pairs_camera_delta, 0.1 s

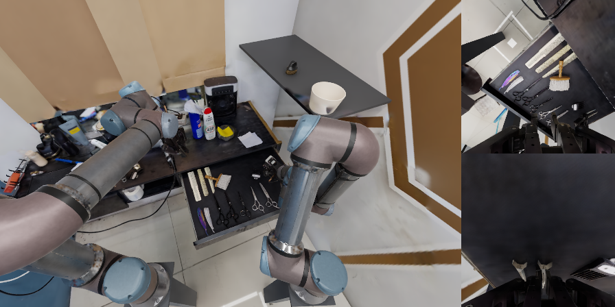R 230 93 1142, -19 -1 98, -96 23 -18, 6. L -194 -5 838, 47 69 56, 37 -72 58, 22. Camera 921, 0 -63 -78

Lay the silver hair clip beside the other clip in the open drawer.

R: position x=+0 y=-1 z=-3 rotation rx=-0.4 ry=+0.1 rz=+0.1 grip=-6 | L: position x=+0 y=+0 z=+0 grip=-1
